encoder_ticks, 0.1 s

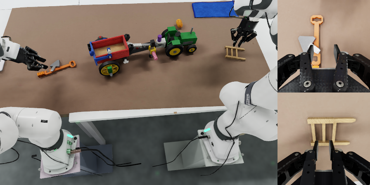R joints -58 4 38 -128 -4 122 -3, 454 -583 74, -18 4 -98, -24 -97 0, 25. L joints -13 -34 33 -160 -19 129 102, 352 467 110, 18 -50 -85, -93 -37 3, 45. Camera -235 17 914, 44 -3 -90, -6 -100 0
1386,2093,2479,591,2006,3434,2017,25,1900,1666,2418,225,1830,3516,3205,45

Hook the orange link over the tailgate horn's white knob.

1386,2093,2479,591,2006,3434,2017,26,1920,1714,2445,245,1851,3531,3268,45
